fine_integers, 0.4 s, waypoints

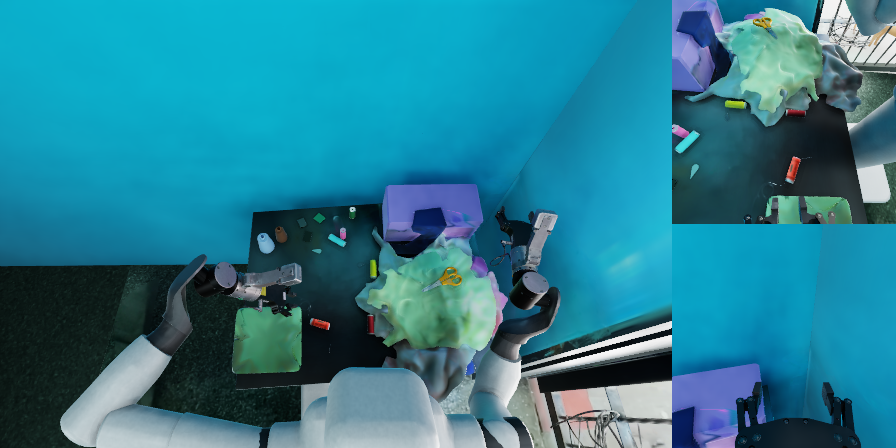R 531 -454 292, 93 -25 -26, -26 -96 0, 71. L 334 182 226, 0 -57 -82, -100 -5 3, 24. Camera 75 50 1198, 45 0 -90, -4 -100 -2
53098,-45391,29162,23479,-3137,18056,7060,33436,18168,22642,19256,-18174,5676,2383

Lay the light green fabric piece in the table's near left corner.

53098,-45388,29159,23474,-3108,18068,7060,35005,18809,25366,19360,-17653,6628,2428
